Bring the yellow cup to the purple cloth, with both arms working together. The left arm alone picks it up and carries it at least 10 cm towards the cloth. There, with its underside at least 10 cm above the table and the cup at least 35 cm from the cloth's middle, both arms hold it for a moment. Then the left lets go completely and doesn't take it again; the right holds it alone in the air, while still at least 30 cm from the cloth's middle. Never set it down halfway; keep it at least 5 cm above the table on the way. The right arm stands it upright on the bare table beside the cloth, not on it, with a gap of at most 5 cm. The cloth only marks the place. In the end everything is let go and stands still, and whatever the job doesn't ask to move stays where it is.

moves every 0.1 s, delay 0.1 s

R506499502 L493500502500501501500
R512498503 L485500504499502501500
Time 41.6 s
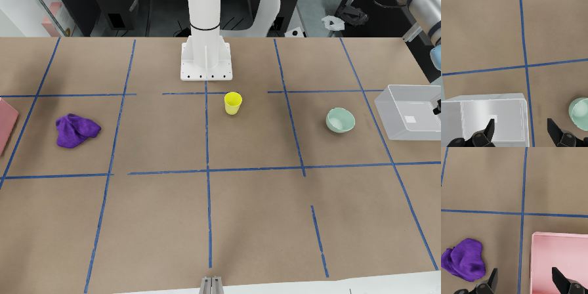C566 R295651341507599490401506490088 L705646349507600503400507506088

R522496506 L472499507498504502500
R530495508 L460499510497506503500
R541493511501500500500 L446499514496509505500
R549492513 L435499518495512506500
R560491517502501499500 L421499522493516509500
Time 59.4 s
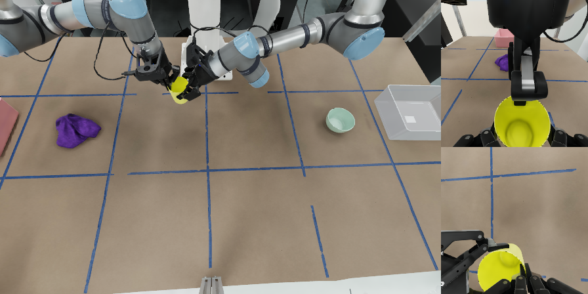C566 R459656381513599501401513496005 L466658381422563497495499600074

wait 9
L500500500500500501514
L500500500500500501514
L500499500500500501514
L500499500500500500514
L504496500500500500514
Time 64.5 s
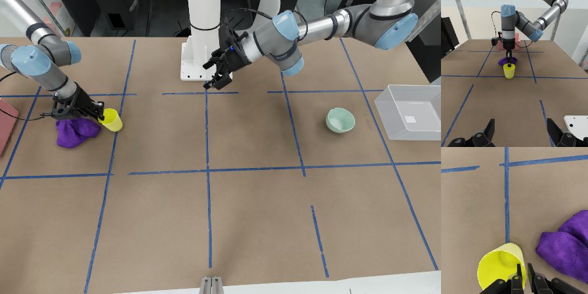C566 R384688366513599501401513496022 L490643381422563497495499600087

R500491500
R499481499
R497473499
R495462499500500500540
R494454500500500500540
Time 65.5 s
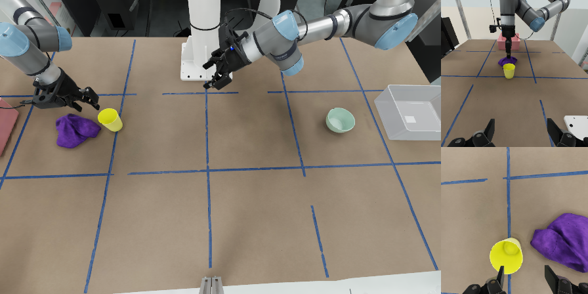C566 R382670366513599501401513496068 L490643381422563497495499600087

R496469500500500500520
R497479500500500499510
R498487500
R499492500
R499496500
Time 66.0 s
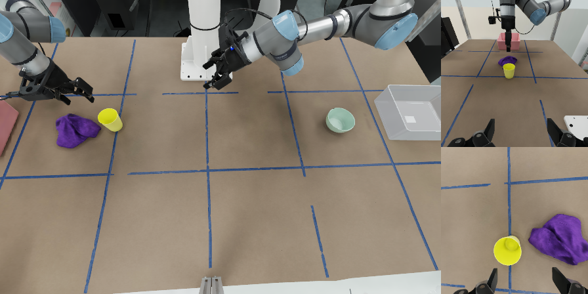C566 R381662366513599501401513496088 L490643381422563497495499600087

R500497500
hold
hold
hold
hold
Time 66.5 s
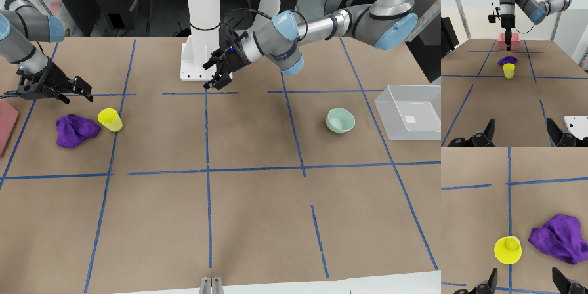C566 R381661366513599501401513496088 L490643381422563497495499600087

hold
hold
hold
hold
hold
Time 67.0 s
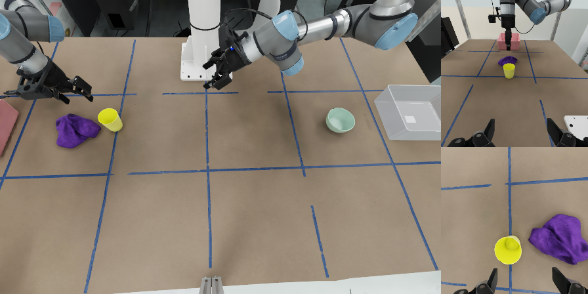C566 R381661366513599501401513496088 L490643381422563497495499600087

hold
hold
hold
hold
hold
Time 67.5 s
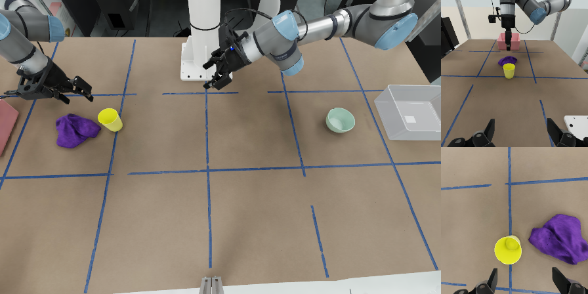C566 R381661366513599501401513496088 L490643381422563497495499600087

done
